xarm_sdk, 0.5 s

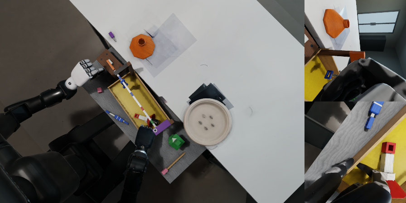R 373 -54 -34, -2 20 -98, 71 69 13, 4, tips -7 93 176, -14 121 186, -23 87 125, -40 84 125, -57 84 116. L 420 240 145, 91 -35 -22, 20 -10 97, 0, tips 21 106 166, 22 136 171, 26 104 118, 46 107 114, 62 108 107. Camera 437 -63 1102, 6 8 -100, 80 -61 0
right.set_servo_cartesian([373.1, -53.5, -33.7, 172.5, -8.8, 135.2])
right.set_gripper_position(42)
right.move_thumb(-6.8, 92.6, 176.3)
right.move_index(-14.2, 121.2, 185.7)
right.move_middle(-22.6, 86.9, 125.2)
right.move_ring(-39.7, 83.9, 125.0)
right.move_little(-57.3, 83.7, 116.4)
left.set_servo_cartesian([420.3, 240.0, 145.4, 102.8, -1.3, 68.8])
left.set_gripper_position(0)
left.move_thumb(21.3, 106.1, 166.5)
left.move_index(22.3, 136.2, 171.0)
left.move_middle(25.8, 104.4, 118.1)
left.move_ring(46.3, 106.8, 113.8)
left.move_little(61.7, 108.2, 107.3)

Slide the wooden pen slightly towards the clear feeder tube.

right.set_servo_cartesian([395.2, -81.2, -33.7, 173.2, -7.2, 137.2])
right.set_gripper_position(0)
right.move_thumb(-7.3, 92.6, 176.2)
right.move_index(-14.2, 121.1, 185.7)
left.set_servo_cartesian([420.3, 239.9, 145.3, 102.9, -1.3, 68.7])
left.move_thumb(21.3, 105.5, 166.7)
left.move_index(22.3, 135.9, 170.9)
